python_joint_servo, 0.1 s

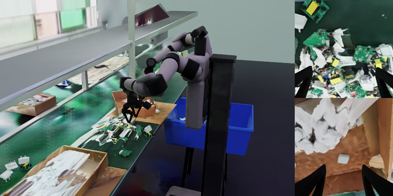R joints -73 53 -88 -99 -71 -39 -26, 408 -175 105, 23 9 -97, -27 96 3, 51. L joints -25 79 -34 -138 -36 -46 -76, 303 190 127, 0 3 -100, -1 100 2, 90. Camera -376 1612 823, 36 -87 -34, -92 -38 0
right.servo_j([-1.281, 0.932, -1.534, -1.721, -1.236, -0.680, -0.446])
right.gripper.move(0.051)
left.servo_j([-0.429, 1.386, -0.586, -2.400, -0.633, -0.803, -1.335])
left.gripper.move(0.090)

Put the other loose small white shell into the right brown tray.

right.servo_j([-1.323, 1.176, -1.683, -1.933, -1.535, -0.550, -0.246])
right.gripper.move(0.052)
left.gripper.move(0.089)
